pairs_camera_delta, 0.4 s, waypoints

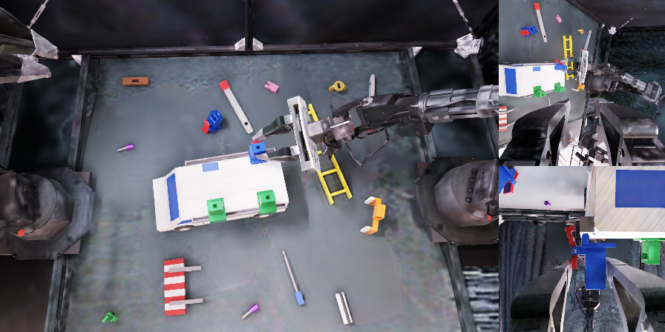R 21 -38 737, -87 28 41, 17 94 -29, 30. L -233 -119 409, 69 -5 72, 64 -42 -64, 27. Camera 822, 1 -34 -94

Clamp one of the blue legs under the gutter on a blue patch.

R: position x=+0 y=-5 z=-15 rotation rx=+0.3 ry=+1.3 rz=-1.0 grip=-30 | L: position x=+0 y=+0 z=+0 rotation rx=+0.1 ry=+0.2 rz=+0.1
